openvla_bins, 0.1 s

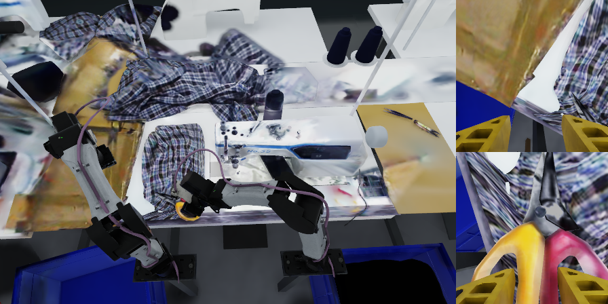R -146 189 970, -55 31 78, 31 -79 53, 32. L -396 45 837, -15 29 94, 85 -46 28, 40. Camera 976, -2 -55 -84

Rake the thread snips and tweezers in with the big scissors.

130 131 131 126 131 126 0 128 128 128 128 128 128 106
